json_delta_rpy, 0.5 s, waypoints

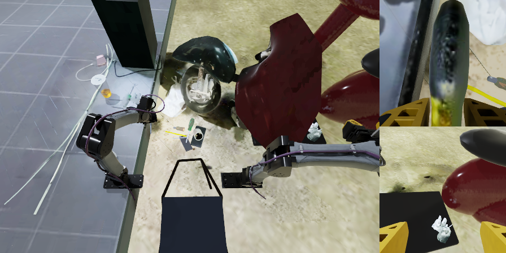R 102 -604 444, 89 -36 -28, -29 -92 26, 60. L 371 201 40, 45 -2 -89, 12 -99 8, 26. Camera -136 -27 896, 46 -1 -89, -2 -100 1

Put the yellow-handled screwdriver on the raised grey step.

{"right": {"position": {"x": 25.5, "y": 76.7, "z": 104.3}, "rotation": {"roll": -14.6, "pitch": -2.6, "yaw": 0.2}, "grip": 0.65}, "left": {"position": {"x": -1.1, "y": 108.7, "z": 23.3}, "rotation": {"roll": -1.2, "pitch": -2.7, "yaw": -2.0}, "grip": 0.00}}
